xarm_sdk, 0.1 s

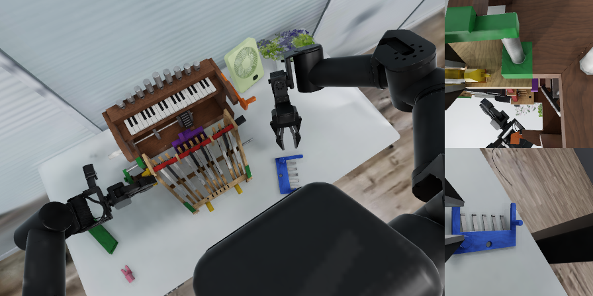R 267 -293 93, -72 14 -68, 44 85 -28, 33. L 394 152 90, -1 -96 -27, -1 -27 96, 18. Camera 163 28 848, 26 -16 -95, -52 -85 0
right.set_servo_cartesian([267.3, -293.5, 93.2, -157.5, -42.4, 137.2])
right.set_gripper_position(262)
left.set_servo_cartesian([394.1, 152.0, 90.4, 105.9, -0.5, -1.0])
left.set_gripper_position(147)

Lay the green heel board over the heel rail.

right.set_servo_cartesian([267.2, -293.4, 93.3, -157.5, -42.4, 137.3])
right.set_gripper_position(270)
left.set_servo_cartesian([387.1, 155.0, 95.3, 105.9, -0.3, -1.0])
left.set_gripper_position(447)
